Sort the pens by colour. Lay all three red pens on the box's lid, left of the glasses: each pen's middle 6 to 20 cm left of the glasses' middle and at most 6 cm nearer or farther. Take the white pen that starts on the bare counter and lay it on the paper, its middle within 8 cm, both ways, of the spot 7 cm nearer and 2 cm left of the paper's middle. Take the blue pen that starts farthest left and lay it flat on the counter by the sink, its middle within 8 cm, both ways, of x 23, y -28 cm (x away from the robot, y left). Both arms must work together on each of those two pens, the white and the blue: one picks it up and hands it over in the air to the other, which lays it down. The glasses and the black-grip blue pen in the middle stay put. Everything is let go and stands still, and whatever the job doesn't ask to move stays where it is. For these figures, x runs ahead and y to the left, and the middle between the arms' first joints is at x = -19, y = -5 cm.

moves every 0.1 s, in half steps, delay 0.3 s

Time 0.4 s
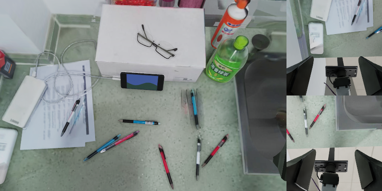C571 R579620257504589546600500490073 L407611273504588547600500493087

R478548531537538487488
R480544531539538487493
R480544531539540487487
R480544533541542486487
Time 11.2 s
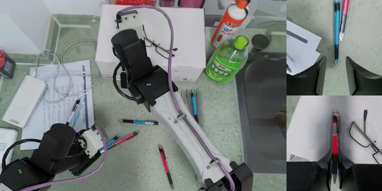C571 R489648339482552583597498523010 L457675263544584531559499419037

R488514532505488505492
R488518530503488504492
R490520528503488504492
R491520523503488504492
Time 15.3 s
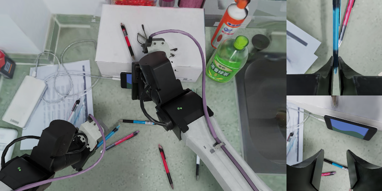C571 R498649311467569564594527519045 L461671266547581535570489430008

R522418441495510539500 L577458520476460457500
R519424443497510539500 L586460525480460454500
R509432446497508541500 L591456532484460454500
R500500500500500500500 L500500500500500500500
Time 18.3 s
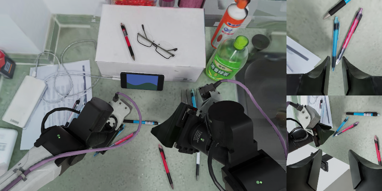C571 R510635275442563552572569495051 L471672276531590530576496435022

R499492504 L500508498499506506500
R498496502 L500508498499506506500
L500508498499506506500
L502508498499506504500
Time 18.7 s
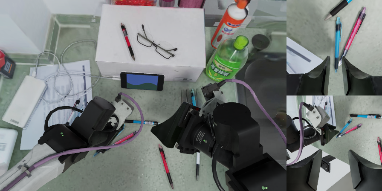C571 R509631275441560554570571497051 L471673276529591529574498433022

L501508496
L499504496
hold
hold
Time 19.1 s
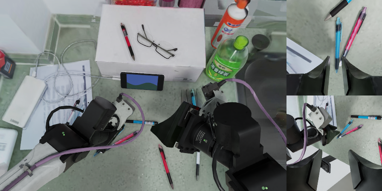C571 R509631275441559554570572497051 L471674276528591529573499432022

hold
hold
L502520500
L502540498498500502500
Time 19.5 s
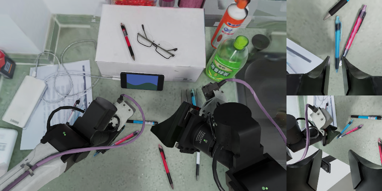C571 R509631275441559554570572497051 L471674276528592528572500431022

L502550498
L500552500
L500542502
L503534506506498497500
L503530508505498495500
L503530506506498497500
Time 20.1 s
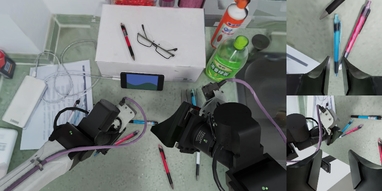C571 R509631275441559554570572497051 L470680275526593525572499430022

L503532504
L501532504
L501528504503500496477
L500530502503500496477
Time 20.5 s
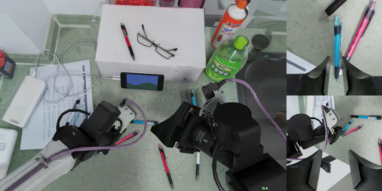C571 R509631275441559554570572497051 L470684275526593526572500430022

L496528501504498497489
L492526499504498499493
L490524497504498499493
L487520494504498499493
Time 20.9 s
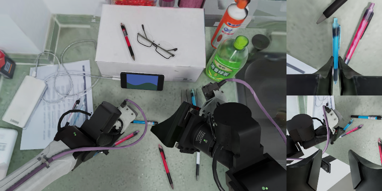C571 R509631275441559554570572497051 L471684275527593526571499430008

L487490494502496498493
L487460496
L489456495
L498434500496486484492
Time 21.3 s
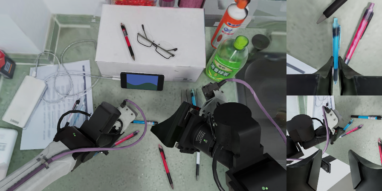C571 R509631275441559554570572497051 L471684275527592527571499430008

L507418507494474471492
L518410512489464461492
L526408515486460453493
L538416513481460452493
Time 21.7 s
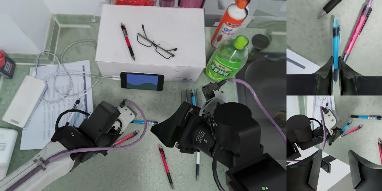C571 R509631275441559554570572497051 L471681274527593525572498431008

L544420510479460450492
L552424513479460448492
L555426519479458448492
L560428524479458446492
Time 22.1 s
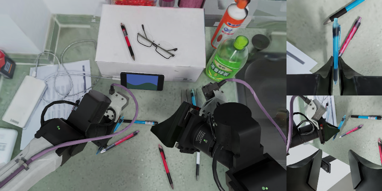C571 R509631275441559554570572497051 L474671278537589527582483445008

L565430532481458446492
R490528503496500499500 L570434539482458444492
R479556507494500499500 L573438545484458444492
R481554509 L556452539490468455492
